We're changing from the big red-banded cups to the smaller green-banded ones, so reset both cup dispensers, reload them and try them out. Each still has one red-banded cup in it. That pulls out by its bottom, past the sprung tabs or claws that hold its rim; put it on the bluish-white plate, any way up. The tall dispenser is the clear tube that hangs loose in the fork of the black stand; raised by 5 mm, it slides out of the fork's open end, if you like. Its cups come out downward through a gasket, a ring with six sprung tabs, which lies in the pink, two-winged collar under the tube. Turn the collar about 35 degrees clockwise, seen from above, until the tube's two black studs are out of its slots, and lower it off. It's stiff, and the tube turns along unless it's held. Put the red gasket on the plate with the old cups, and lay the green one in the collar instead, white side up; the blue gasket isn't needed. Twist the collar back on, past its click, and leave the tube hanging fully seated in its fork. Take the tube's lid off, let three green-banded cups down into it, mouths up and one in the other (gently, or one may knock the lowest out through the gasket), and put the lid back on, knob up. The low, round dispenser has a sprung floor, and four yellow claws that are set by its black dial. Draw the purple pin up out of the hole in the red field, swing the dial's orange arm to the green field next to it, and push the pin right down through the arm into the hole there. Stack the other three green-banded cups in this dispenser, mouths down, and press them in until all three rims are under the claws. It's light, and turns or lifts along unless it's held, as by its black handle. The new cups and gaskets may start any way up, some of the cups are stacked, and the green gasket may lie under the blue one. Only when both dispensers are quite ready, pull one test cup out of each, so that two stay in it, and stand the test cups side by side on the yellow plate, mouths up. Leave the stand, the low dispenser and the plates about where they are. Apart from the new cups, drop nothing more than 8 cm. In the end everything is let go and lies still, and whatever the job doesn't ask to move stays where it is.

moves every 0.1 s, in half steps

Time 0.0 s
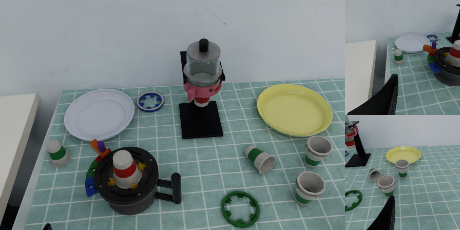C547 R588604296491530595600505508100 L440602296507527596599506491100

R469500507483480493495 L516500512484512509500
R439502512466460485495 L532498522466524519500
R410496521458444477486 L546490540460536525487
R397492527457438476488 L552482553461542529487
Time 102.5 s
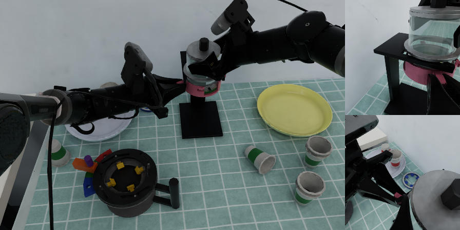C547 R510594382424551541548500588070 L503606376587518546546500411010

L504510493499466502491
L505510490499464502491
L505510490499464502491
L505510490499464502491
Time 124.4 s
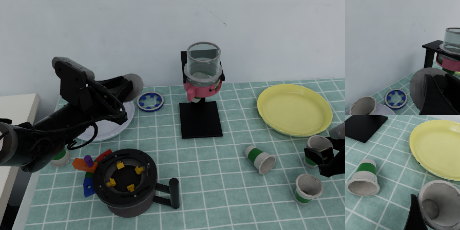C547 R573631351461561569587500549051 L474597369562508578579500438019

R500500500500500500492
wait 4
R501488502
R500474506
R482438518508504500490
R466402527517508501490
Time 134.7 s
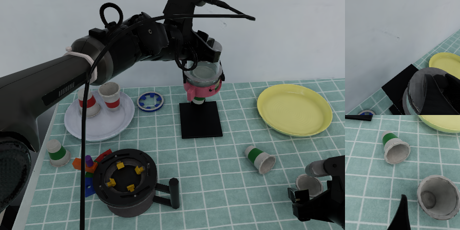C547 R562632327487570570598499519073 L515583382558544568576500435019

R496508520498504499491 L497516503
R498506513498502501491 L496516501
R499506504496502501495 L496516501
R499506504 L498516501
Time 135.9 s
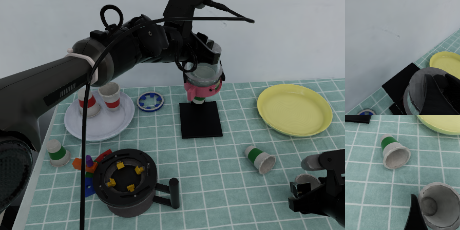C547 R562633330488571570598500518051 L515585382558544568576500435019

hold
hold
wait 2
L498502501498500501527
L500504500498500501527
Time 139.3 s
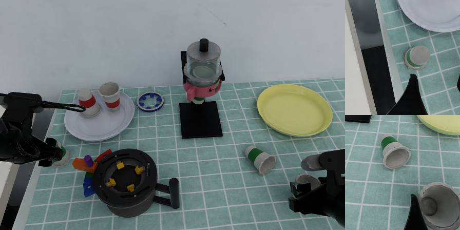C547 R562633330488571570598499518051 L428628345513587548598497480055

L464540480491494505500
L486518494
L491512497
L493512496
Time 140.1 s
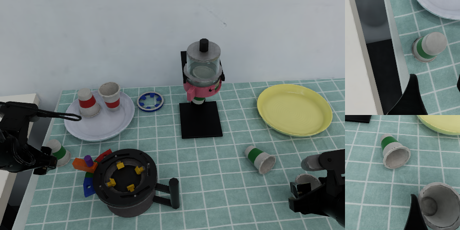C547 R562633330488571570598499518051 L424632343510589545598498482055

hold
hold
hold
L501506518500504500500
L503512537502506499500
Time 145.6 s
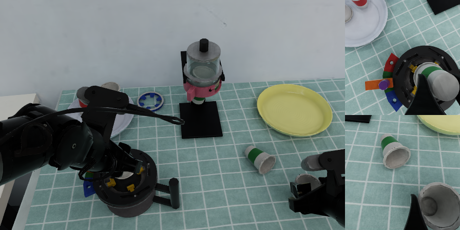C547 R562633330488571570598499518051 L472613332521585549592499462035

L500502494
L501504496
L501504496
L501502496
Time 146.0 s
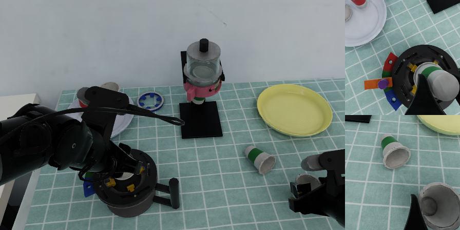C547 R562633330488571570598499518051 L472613332521585548592499462035

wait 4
L501504502
L501506502
L501512502498498501490
L501516504496498501490
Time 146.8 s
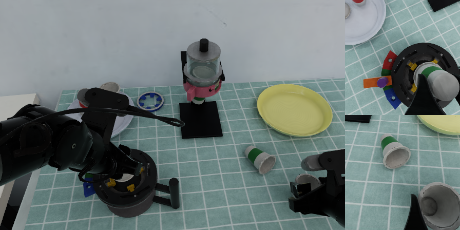C547 R562633330488571570598499518051 L472614331521586547592498462035

L501520504
L502522506494500502490
L502522506494500502490
L502524508494500502490
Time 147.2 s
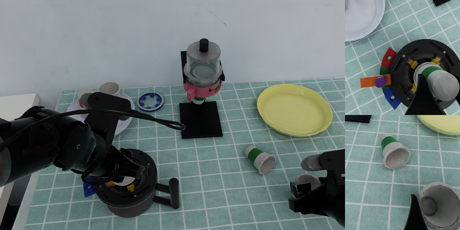C547 R562633330488571570598499518051 L472617331520588544592498462035

L503522510494500502490
L503520510
L504518511496500501490
L503524510494500502490
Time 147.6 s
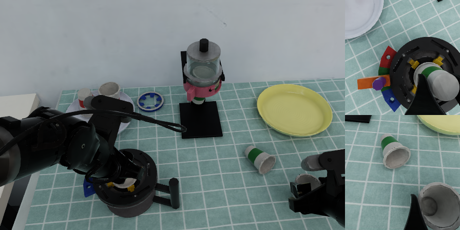C547 R562633330488571570598499518051 L472619331519589542592498462035

L503526510495500504490
L502528508493500504490
L501524504494498502490
L500522500495500504490
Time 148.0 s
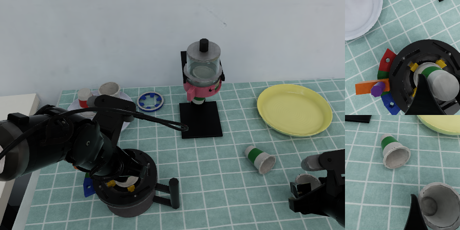C547 R562633330488571570598499518051 L472620332519589541592498462035

L500520500
L498520501
L498520499
L498518499
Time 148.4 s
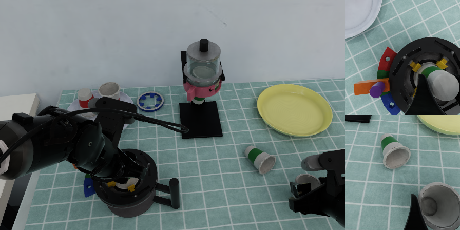C547 R562633330488571570598499518051 L472622332518590539593498462035

L498510501
hold
hold
hold
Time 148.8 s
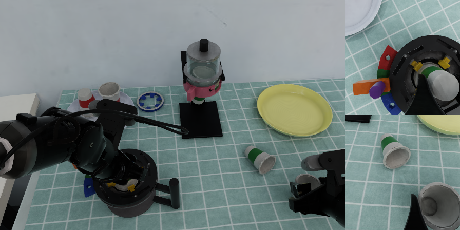C547 R562633330488571570598499518051 L472623332517591539593498462035

hold
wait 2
R501492502 L502492501501500498490
R501482502500502500490 L502486499503500497490
R493454498506514519490 L502486499503500497522
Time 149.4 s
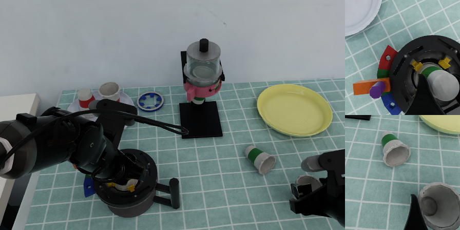C547 R562633329488572568598499518051 L472623332517590539593498462039

R482428497512528540490 L502486499503500497522
R468396497522538564490 L502488499504500499514
R458378494527540580490 L502490499
R455362491530538591490 L499476496
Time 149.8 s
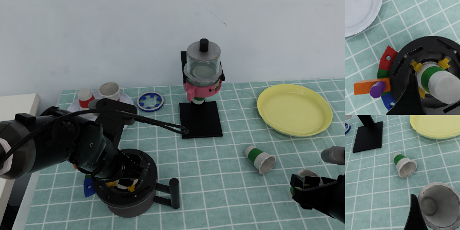C547 R559622326481564574597523504051 L472623332517590539593498462056

R455350489532534599490 L498462494
R455342484532524603490 L496438487498484488500
R456338478530518604490 L494418481495470478500
R454334472526508605490 L515396474494458460500
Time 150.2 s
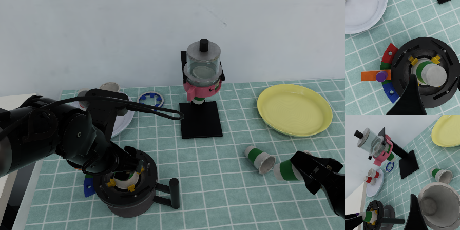C547 R551599321463536586566575497051 L472613330520589541595493470056

R455332470524502606490 L534388469493452450500
R460332466516496608490 L564384464488452439500
R462330464513490609490 L584382460485454431500
R465330462506486609490 L604378456482460426500
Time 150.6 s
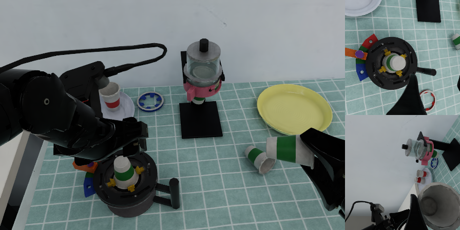C547 R544579315449509586517598500051 L481595325536582544592461498056

R469332461502482610490 L617374452478464423500
R484372474503488577490 L626374447472470421500
R496412487506494546490 L630374446467472418500
R503440497509500522490 L629374444461476420500
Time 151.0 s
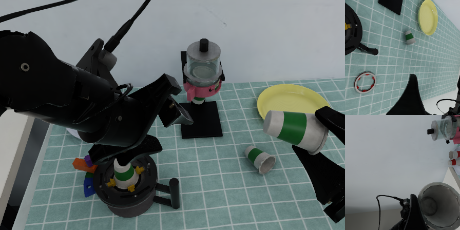C547 R540567311444493582483599497051 L502577317560568542566428523056

R504450499509502516490 L629374444457480421500
R504452501510502514490 L622376446454484424500
R504450501510502514490 L616380450451486427500
R504460501508502512490 L577420470466490452500
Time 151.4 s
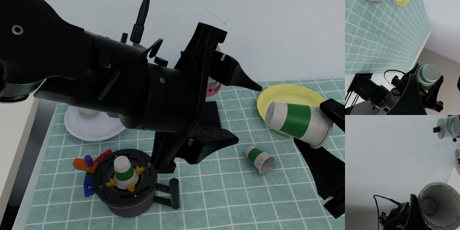C547 R541563311445489582479598499051 L522558308580550534531418548056

R504476499504502507490 L540458488482494474500
R502490499 L515484500493498490500
L507490504
L507490504
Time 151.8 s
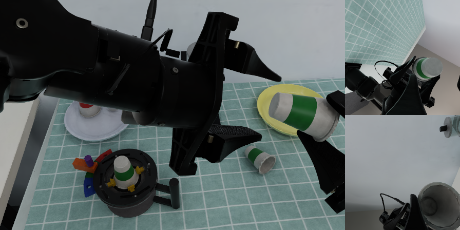C547 R541560311445486582477597501051 L524556307582547533525419553056

L506490505
L503492503
L502496501
hold
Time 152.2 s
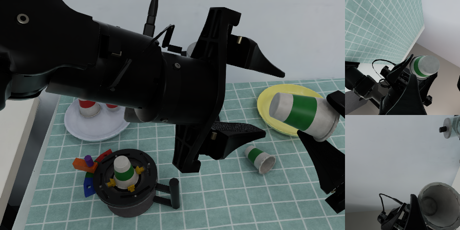C547 R541560311445486583477597501051 L525555307583546532524419553056

hold
hold
L512508507501502502500
L527518513499506502500
L533522513497506503500
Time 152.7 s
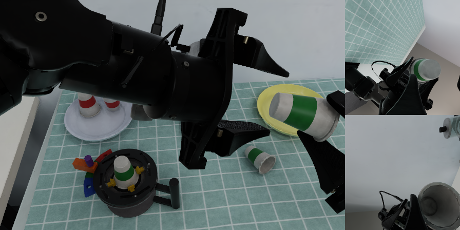C547 R541560311445486583477597501051 L527557309583547531525420554056

L535522510496508501500
L531518507496508501500
L530514503496506501500
L523512501498506501500
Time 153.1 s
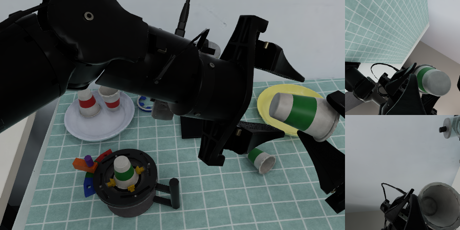C547 R541560311445486583477597501051 L532560311583548528527421555056

L518510499
L510506499499504502491
L508502498501502502491
L503500495500502500495
